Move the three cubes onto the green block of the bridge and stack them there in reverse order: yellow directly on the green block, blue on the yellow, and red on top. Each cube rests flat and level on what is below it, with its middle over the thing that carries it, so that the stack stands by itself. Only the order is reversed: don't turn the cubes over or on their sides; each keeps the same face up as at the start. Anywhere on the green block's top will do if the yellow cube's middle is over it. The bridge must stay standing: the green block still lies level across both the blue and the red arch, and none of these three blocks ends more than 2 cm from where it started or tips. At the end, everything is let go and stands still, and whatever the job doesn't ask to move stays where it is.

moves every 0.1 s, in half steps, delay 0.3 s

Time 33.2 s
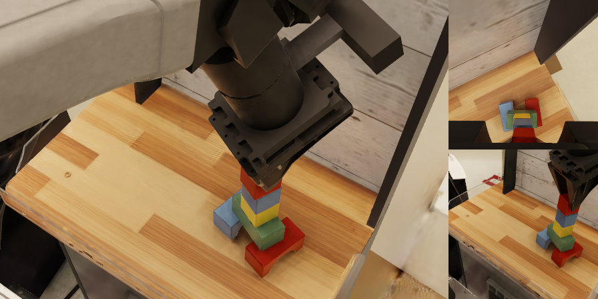C554 R509620328535592519549500413025

R498500502500500500534
R498500502500500500534
R500500502500500500532
R500500502500500500511
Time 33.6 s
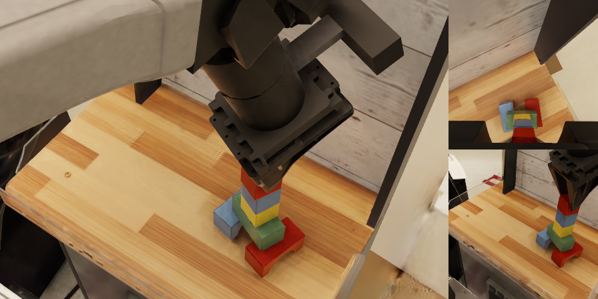C554 R509620329535592519549500413026

R496486500
R492470497
R488444495
R490416497504500494500
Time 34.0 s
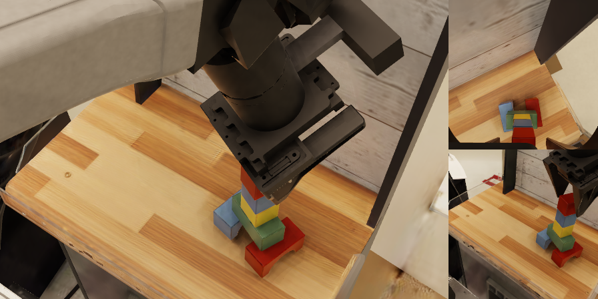C554 R509620329535592519549500413059

R487406493509502491500
R473412480509500491500
R470430478509500491500
R477440484511500489500
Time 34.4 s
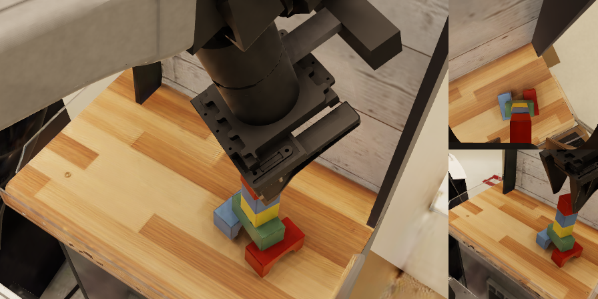C554 R505614326531594516548499412059

R488456495509500489500
R494464500507500491500
R498470502507500492500
R500470502507500492500
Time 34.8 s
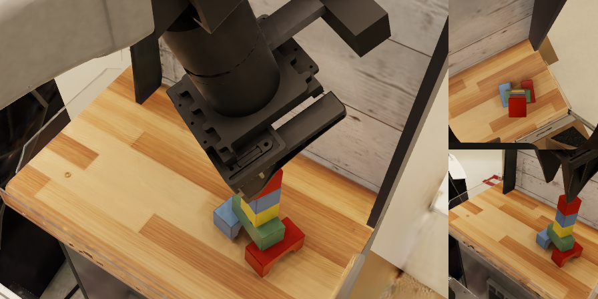C554 R501608322532593517548499412059

R500470502507500492500
R500470502507498492500
R500474502505498492500
R500482502502498494500
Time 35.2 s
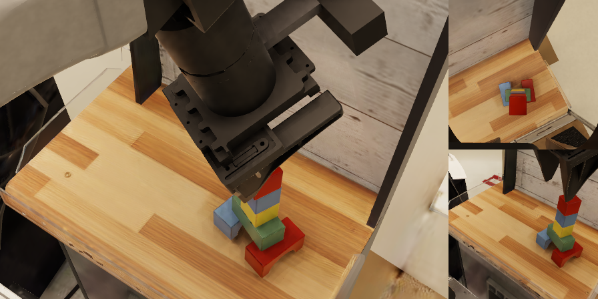C554 R501608322532593517548499412059

R500492500
hold
hold
hold
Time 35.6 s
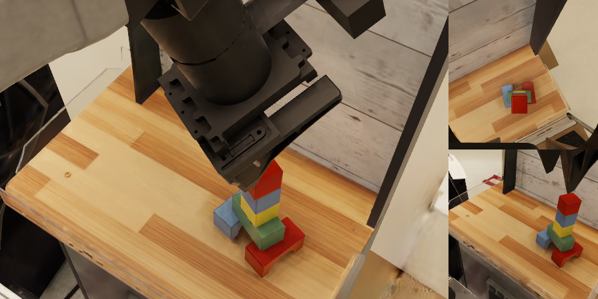C554 R501604322535591519548500412059

hold
hold
hold
hold
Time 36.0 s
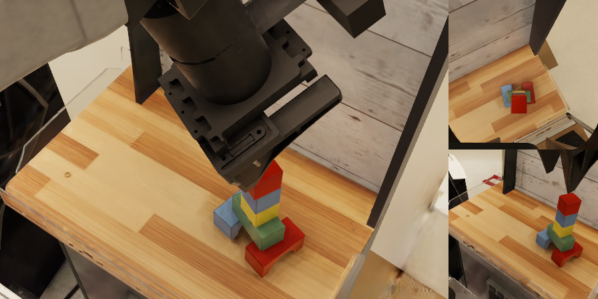C554 R501604322535592519548500412059

hold
hold
hold
hold
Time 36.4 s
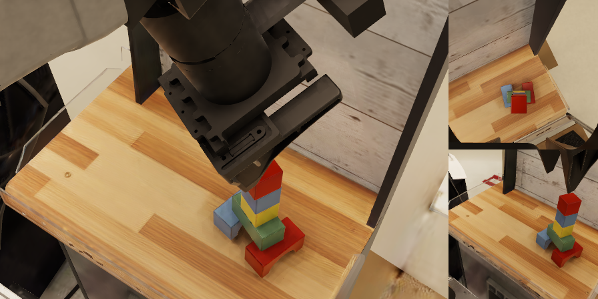C554 R501604322535592519548500412059

hold
hold
hold
hold
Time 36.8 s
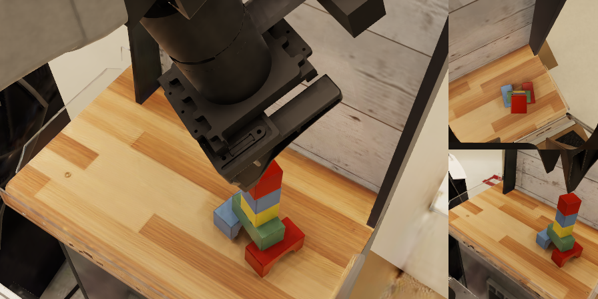C554 R501604322536592519548500412059

done
